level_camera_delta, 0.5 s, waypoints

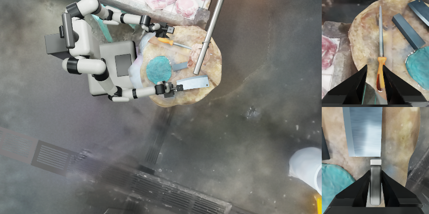R 14 1970 123, 31 95 6, 15 1 -99, 28. L -6 1903 499, 59 79 -18, -29 0 -96, 38. Base. Camera 2003, -3 100 0, 100 3 0

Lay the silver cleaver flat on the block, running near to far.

R505492500500500498472 L500499500499500500501 B500500500
